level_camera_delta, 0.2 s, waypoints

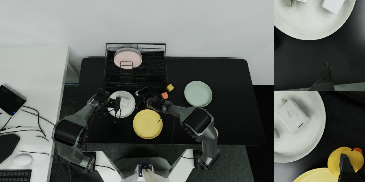R 46 1013 292, -25 92 29, 89 11 44, 19. L -193 963 247, -18 98 1, -16 -2 -99, 60. Camera 1094, 0 94 34, 100 0 0

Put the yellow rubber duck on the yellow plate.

R476496437498483508481 L500500500500500500501
